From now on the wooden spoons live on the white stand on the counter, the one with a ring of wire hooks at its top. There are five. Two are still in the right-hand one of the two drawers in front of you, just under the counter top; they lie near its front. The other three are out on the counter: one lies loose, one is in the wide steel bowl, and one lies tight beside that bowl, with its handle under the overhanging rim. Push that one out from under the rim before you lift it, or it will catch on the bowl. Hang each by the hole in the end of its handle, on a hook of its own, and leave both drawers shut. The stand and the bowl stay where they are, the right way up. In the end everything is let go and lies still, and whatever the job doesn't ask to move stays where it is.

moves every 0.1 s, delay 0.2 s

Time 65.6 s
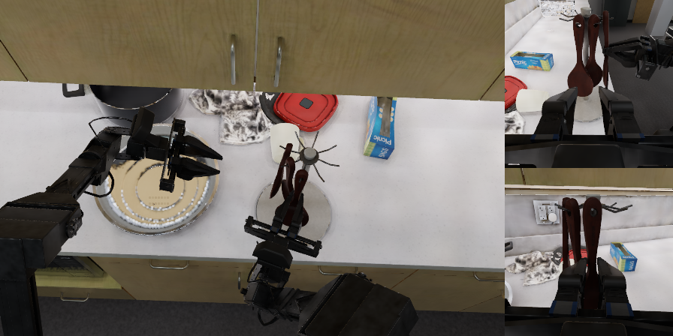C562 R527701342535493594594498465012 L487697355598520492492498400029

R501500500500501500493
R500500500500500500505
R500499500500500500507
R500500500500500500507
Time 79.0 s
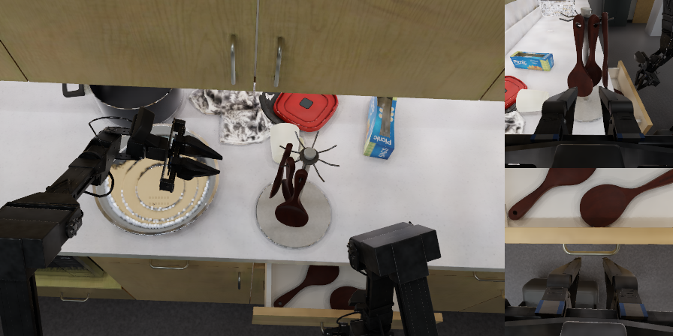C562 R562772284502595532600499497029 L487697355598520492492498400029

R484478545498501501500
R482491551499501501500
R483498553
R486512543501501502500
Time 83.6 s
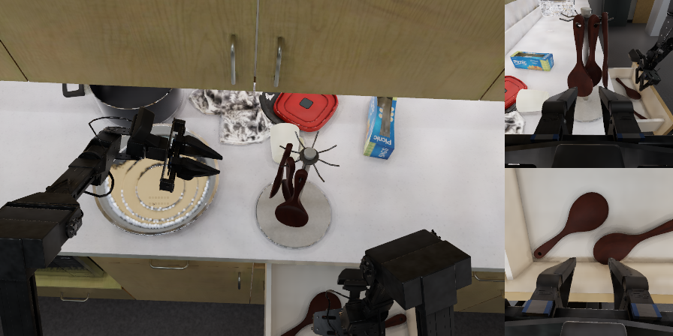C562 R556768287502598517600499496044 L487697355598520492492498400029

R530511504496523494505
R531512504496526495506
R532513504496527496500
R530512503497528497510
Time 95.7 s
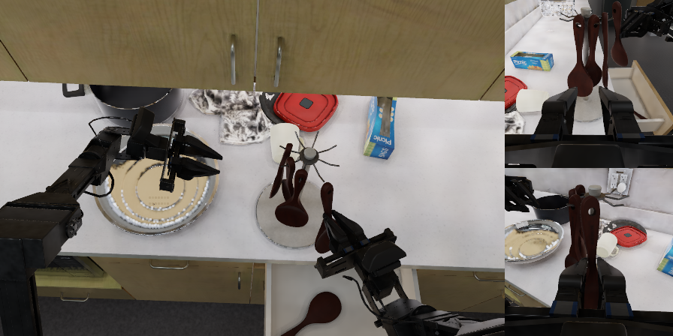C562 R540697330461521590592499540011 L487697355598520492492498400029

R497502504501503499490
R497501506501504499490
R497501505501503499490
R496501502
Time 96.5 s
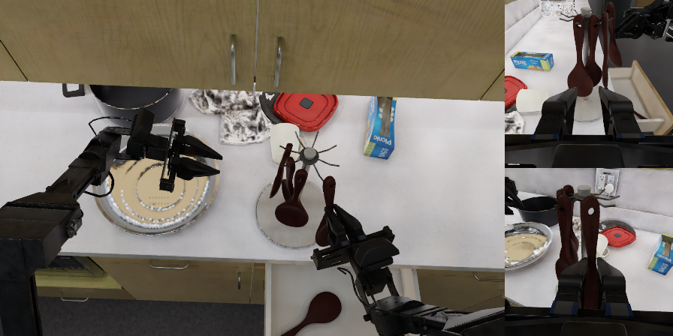C562 R541698334470520593595497532011 L487697355598520492492498400029

R498500499
R498500499
hold
hold
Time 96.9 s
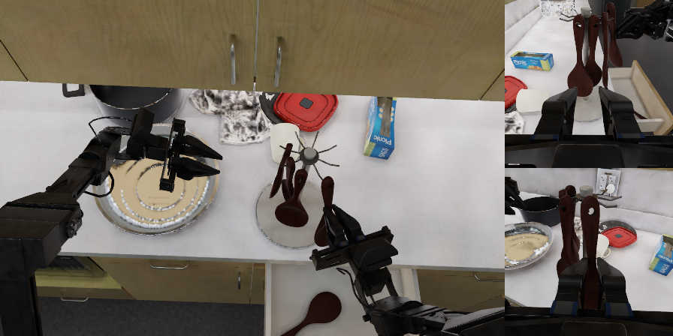C562 R541698334469520593595497532011 L487697355598520492492498400029

R499500500
R498501500
R497501502
R497502504
R498503506
R498503506
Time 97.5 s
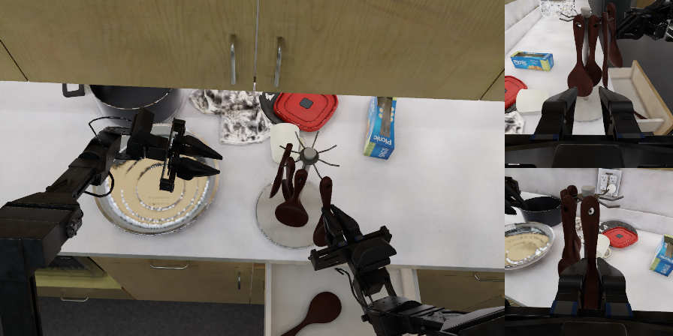C562 R540698334469520593594497533011 L487697355598520492492498400029

R499502504
R499501501
hold
hold
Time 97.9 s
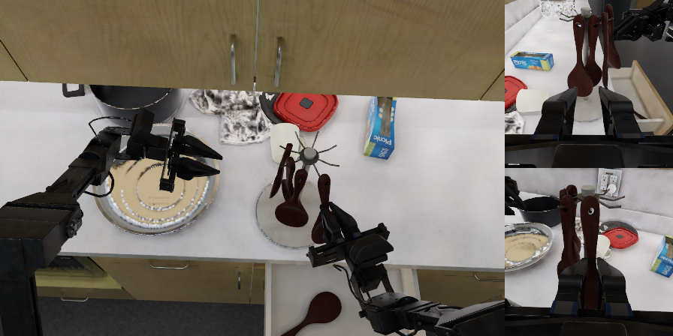C562 R539699335469520593594497533011 L487697355598520492492498400029

R498502504
R497504507501500501490
R496504509505500502490
R496503509508500503490
R497501506506500502490
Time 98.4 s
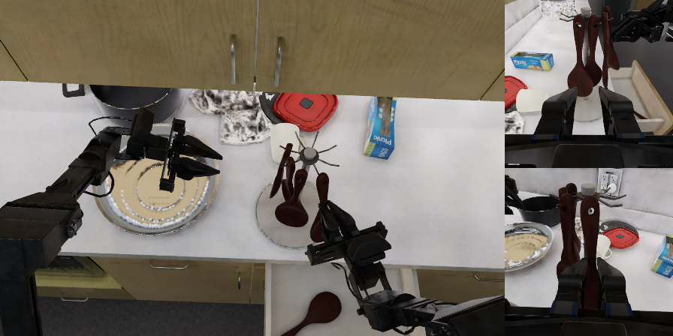C562 R539700337469519593595497532011 L487697355598520492492498400029

R498500505505500502490
R498500506506500502490
R497499506506500502490
R497500506506500503490
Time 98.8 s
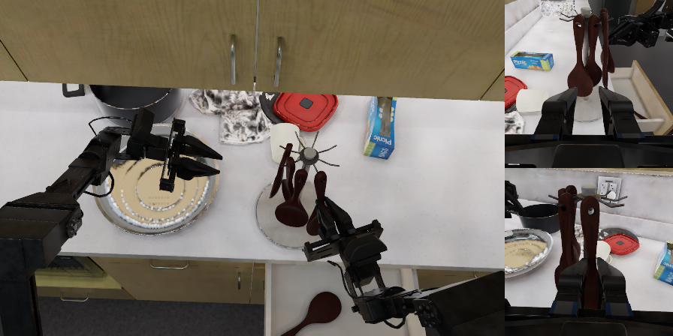C562 R538701339468512594595496532011 L487697355598520492492498400029

R497500506507499503490
R497500505506499503490
R499499504504500502490
hold
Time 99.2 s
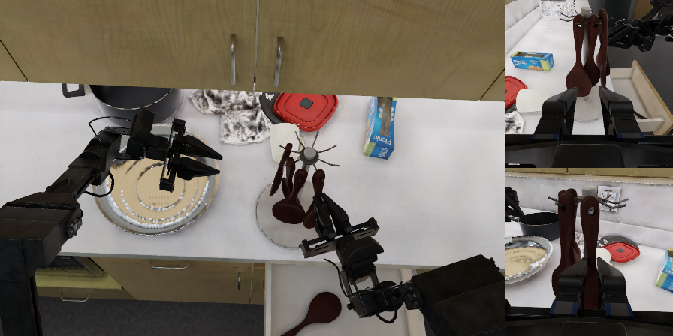C562 R537701342468504595595496532011 L487697355598520492492498400029

hold
hold
R502499500
hold
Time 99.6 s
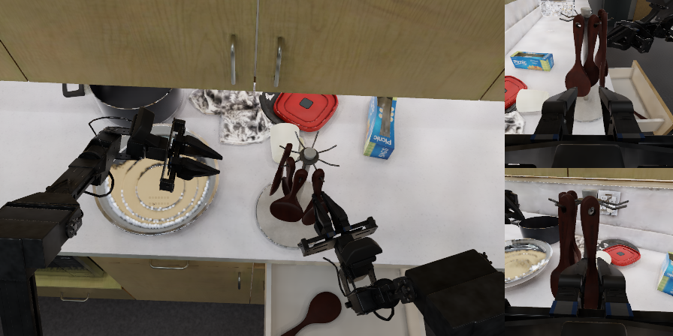C562 R536701342468501595595496532011 L487697355598520492492498400029

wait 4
R501500499500500500514
hold
hold
R500500499500500500493
R501501499499500500505
R500501499499500500508
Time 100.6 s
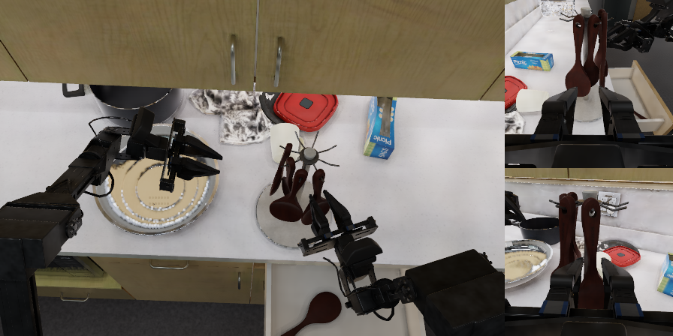C562 R536701342468501595595496532022 L487697355598520492492498400029

R501501499499500500507
hold
hold
hold
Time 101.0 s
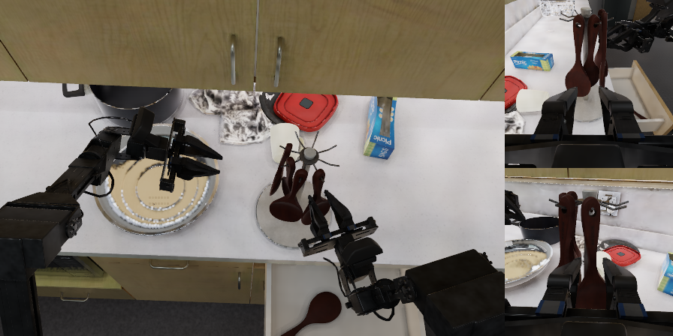C562 R536702342468501595595497533028 L487697355598520492492498400029

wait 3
R502498497
R502498493
R506500481500500495500
R510502469499500491500
R510508466496500484500
R508513468494499480500
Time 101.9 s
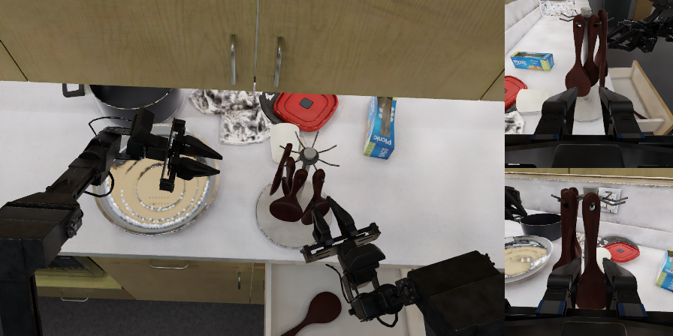C562 R538702338468504594594494533028 L487697355598520492492498400029

R503518473493498477506
R501520476492496476506
R500521480492495476505
R500522482492495476500
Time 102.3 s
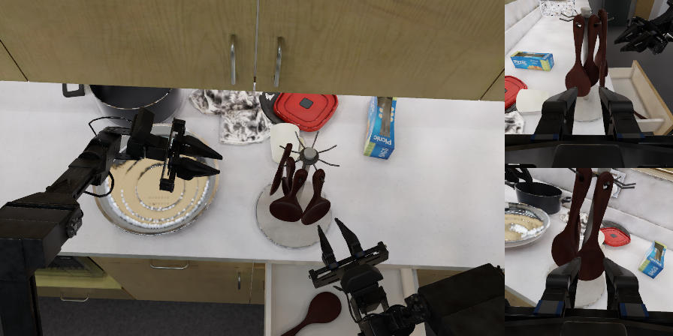C562 R541707327470519593590474535032 L487697355598520492492498400029

R499522483492494476500
R498523483491492477500
R499523485491492477505
R499523485491491478505
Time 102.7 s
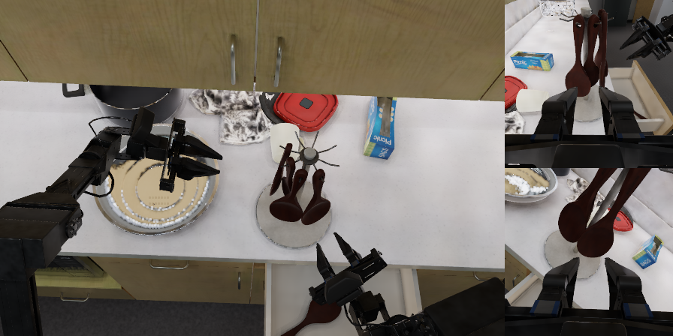C562 R541714321472537588577453544035 L487697355598520492492498400029

R498524485490490478505
R498523485490489479500
R498524485489489479500
R497522487490488480500
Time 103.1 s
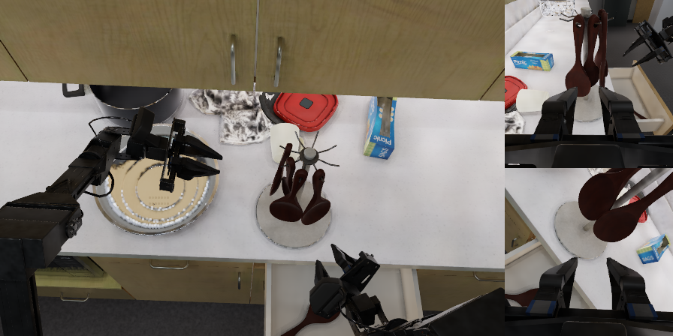C562 R542722316475555580556441558040 L487697355598520492492498400029

R496522488490487481505
R496522490490487482505
R496522490489486483505
R496524488487485483500
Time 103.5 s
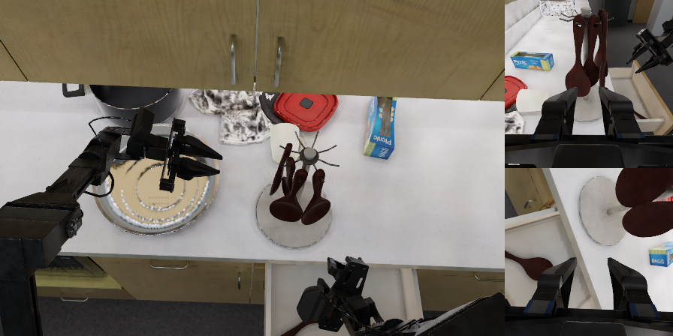C562 R543730310480571567531439573044 L487697355598520492492498400029

R496526488486485484500
R496527488486485484500
R496529487485484485505
R496529487484484487505
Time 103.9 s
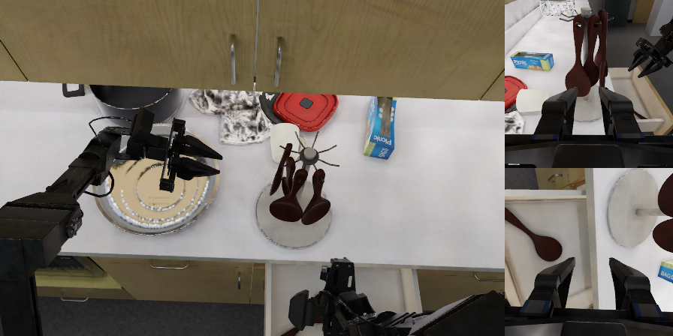C562 R542738306485584552505448585047 L487697355598520492492498400029

R497530487483484488511
R497531487483484489508
R497533487481484491505
R497534488481484493500
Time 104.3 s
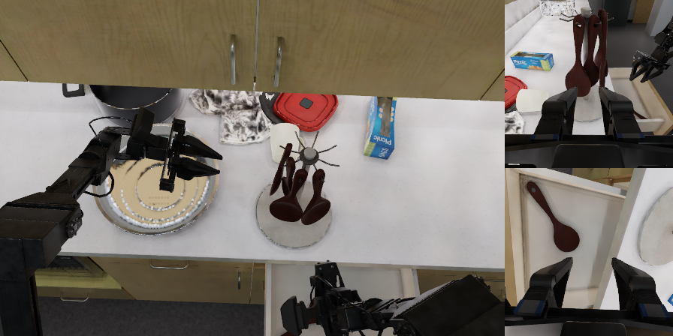C562 R542747301490594532480466592057 L487697355598520492492498400029

R499536489481484495500
R499538489481484496500
R498540490481487500500
R497541491482489502500
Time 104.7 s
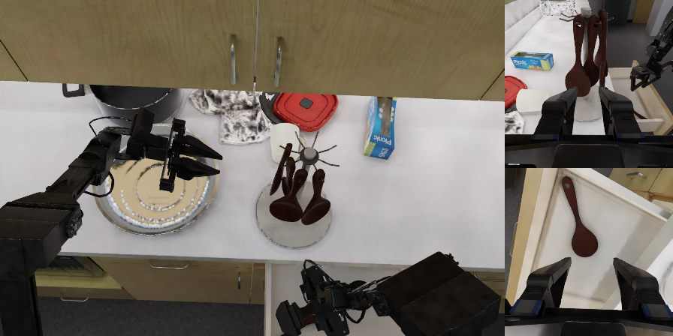C562 R541758296494599509459489590059 L487697355598520492492498400029

R496541493485492504500
R496540494487493504500
R496535496491495504500
R497530497493495504500
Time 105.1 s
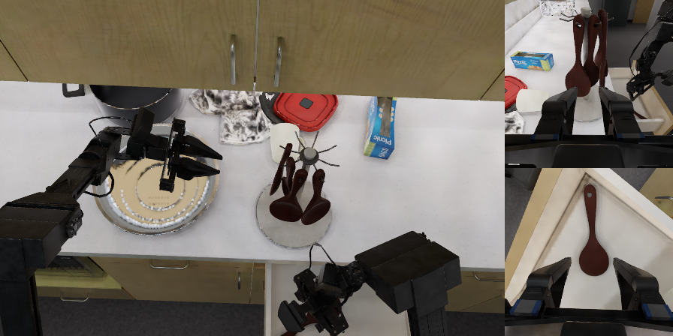C562 R541771293491599488446505584059 L487697355598520492492498400029

R497522498496497503500
R498516498497498503500
R498510499498499502500
R498507499
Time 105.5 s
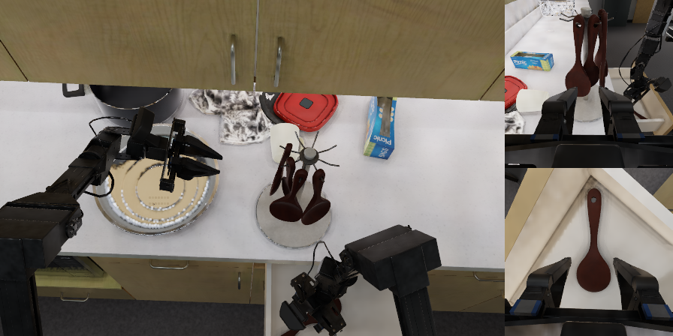C562 R540780292488598481441508581059 L487697355598520492492498400029

R498505499
R498503500
R498502499
R498502499
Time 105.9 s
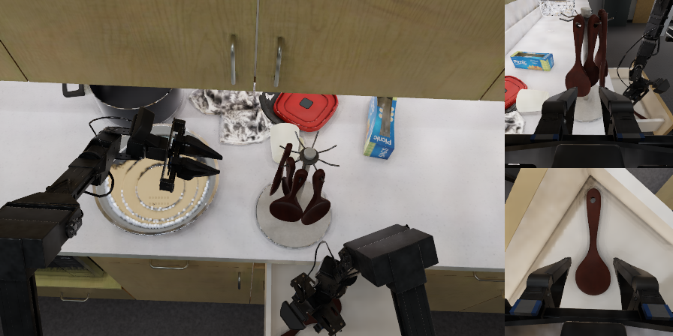C562 R540782292487597481442508581059 L487697355598520492492498400029

R498502499
R499502500
hold
hold
hold
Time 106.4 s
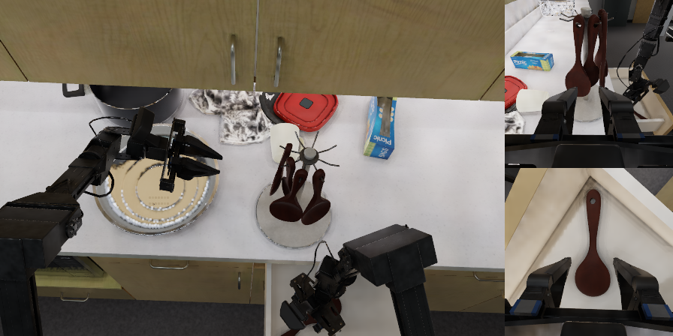C562 R540782292487597480441509580059 L487697355598520492492498400029

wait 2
R499505499500500500495
R499509498500500500494
R497516498501501501485
R496520497502501501488
R497515497501502500493
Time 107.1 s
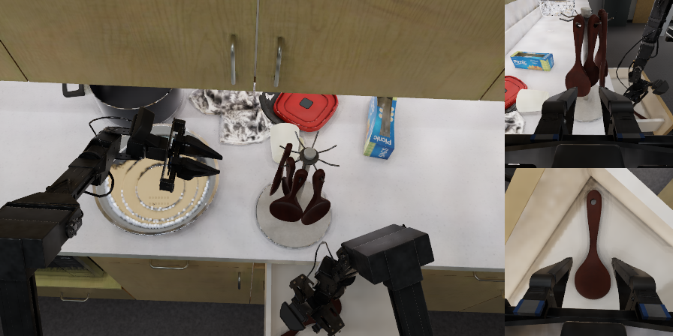C562 R539784292486597480441508580052 L487697355598520492492498400029

R496513498501502500489
R496512498501501500489
R496512497501501500493
R497509498
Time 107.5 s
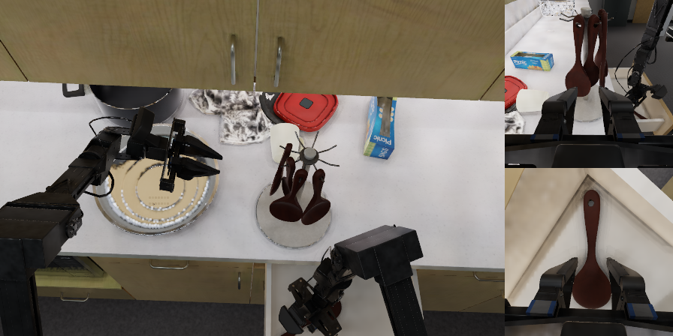C562 R539790291485597481441506581037 L487697355598520492492498400029

R497507499
R497507498
R497508498
R497506498
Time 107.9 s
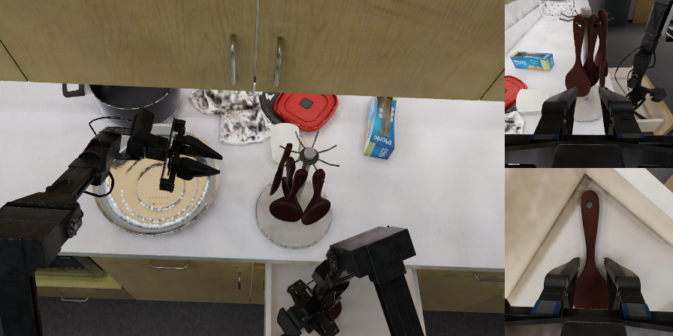C562 R538793291484597482443506582033 L487697355598520492492498400029

R497505499
R497505499
R498504498
R499502498
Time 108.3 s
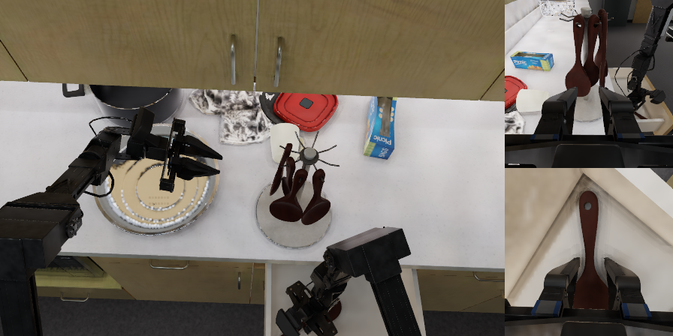C562 R538795291484597482443506582033 L487697355598520492492498400029

hold
hold
hold
hold
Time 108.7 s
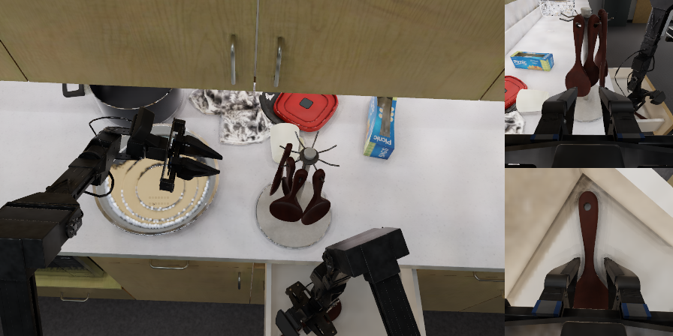C562 R537796290484597482443506582032 L487697355598520492492498400029

hold
hold
hold
R498500499
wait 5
R499501498
hold
R498500499
R498499498
R498499499500499500488
R498500499500499500488
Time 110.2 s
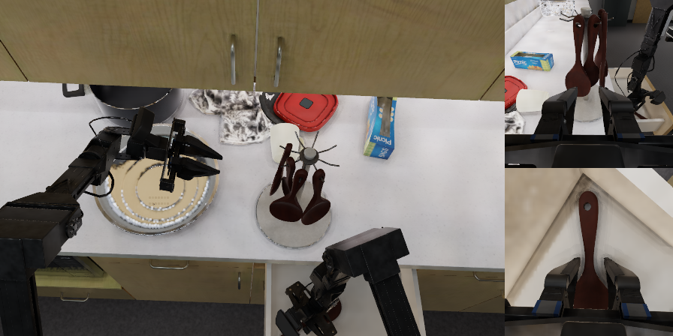C562 R537796291484597482443506582032 L487697355598520492492498400029

R499500498500500500472
R500500499500500500478
R501500498499500500488
R500499499500500500488
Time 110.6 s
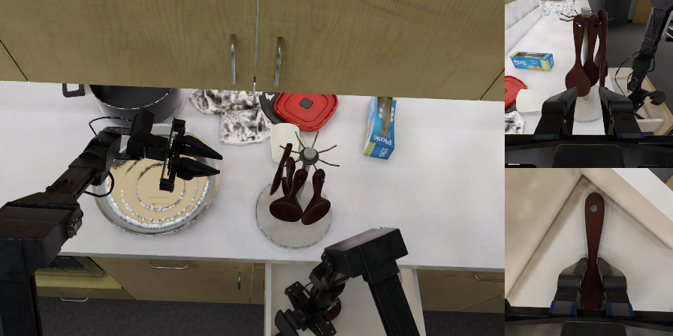C562 R537796291484597483442505581013 L487697355598520492492498400029

R500499499500500500488
hold
hold
hold
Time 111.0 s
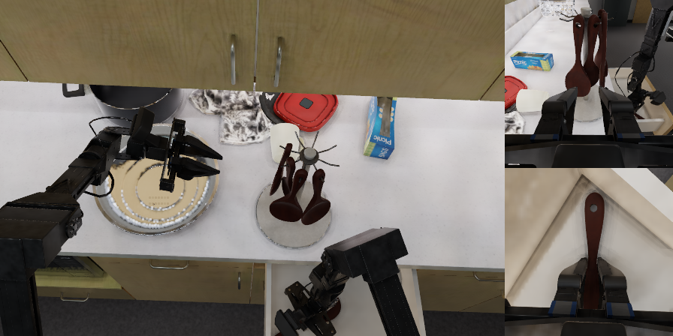C562 R537796291484597483442505581013 L487697355598520492492498400029

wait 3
R501496500
R501493500499501500490
R501475501498502502490
R501458505497502504490
R504439509498503504490
R507429511498503504490
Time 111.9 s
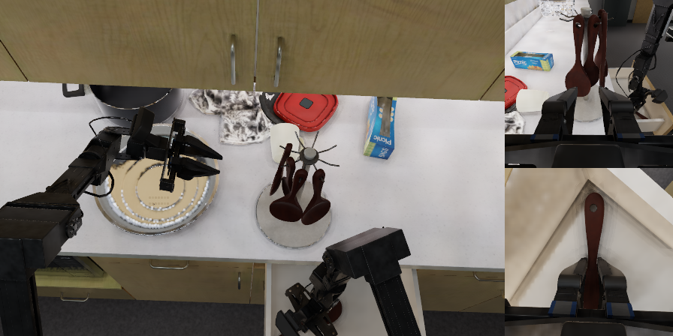C562 R537792289484597480442507581013 L487697355598520492492498400029

R511424512498505504490
R515424514498508504490
R521428519498515505490
R524431524498521507490
